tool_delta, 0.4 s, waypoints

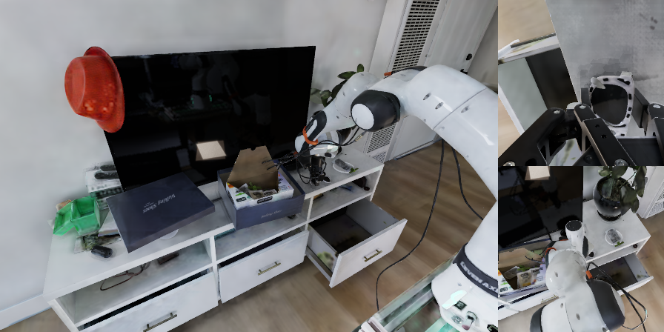R 336 708 987, 7 100 3, -23 -1 97, 42. Camera 1229, 0 53 85, 100 -1 0

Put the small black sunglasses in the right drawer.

R474455466499500471460
